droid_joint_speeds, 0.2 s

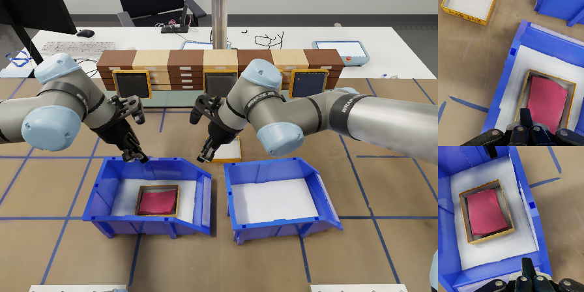R joints 110 -81 113 -130 -64 -51, 412 49 184, -4 46 -89, 95 -25 -17, 0. L joints -82 -82 -123 -69 72 80, 408 212 187, -2 -33 -94, -94 -31 13, 0. Camera 0 0 759, 62 0 -78, 0 -100 0

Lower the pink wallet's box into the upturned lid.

[0.35, 0.19, 0.12, -0.40, -0.23, -0.16, 1.00, 0.21, 0.20, -0.46, 0.29, 0.18, 0.67, 1.00]
